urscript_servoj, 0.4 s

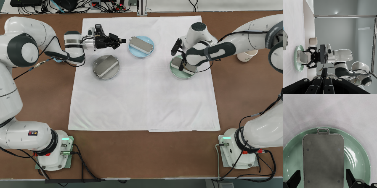R joints 1 28 26 -123 -19 145 -21, 494 -261 29, -3 2 -100, 88 -46 -3, 88. L joints -1 42 -14 -106 -96 100 58, 576 124 193, -1 -100 7, 0 7 100, 1. Camera -95 18 1033, 36 1 -93, -1 -100 -1
servoj([0.0186, 0.4836, 0.4482, -2.1385, -0.3270, 2.5301, -0.3686]) # right
rq_move(1) # right
servoj([-0.0260, 0.7362, -0.2399, -1.8545, -1.6780, 1.7420, 1.0193]) # left
rq_move(253) # left

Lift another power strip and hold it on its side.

servoj([0.0448, 0.4774, 0.4236, -2.1493, -0.3728, 2.5508, -0.3240]) # right
rq_move(0) # right
rq_move(255) # left
